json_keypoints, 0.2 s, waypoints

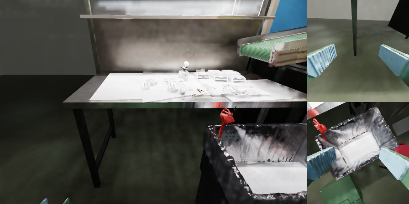R 468 -504 142, 42 -22 -88, -46 -89 1, 86. L 478 396 -304, 94 -1 -35, 0 -100 3, 86. Base. Head 0 26. Camera 131 1 332, 89 0 -45, 0 -100 0
{"right": {"points": [417.8, -477.7, 247.8, 491.9, -457.4, 141.4, 443.4, -551.6, 142.5]}, "left": {"points": [365.7, 397.3, -262.8, 478.3, 343.1, -302.8, 478.3, 449.0, -305.9]}, "base": [0.0, 0.0, 0.000], "head": [0.000, 0.460]}

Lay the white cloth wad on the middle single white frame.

{"right": {"points": [417.7, -477.5, 247.7, 491.8, -457.3, 141.4, 443.4, -551.4, 142.5]}, "left": {"points": [365.9, 397.1, -262.8, 478.5, 342.9, -302.9, 478.4, 448.9, -306.1]}, "base": [9.1, -3.1, 0.016]}
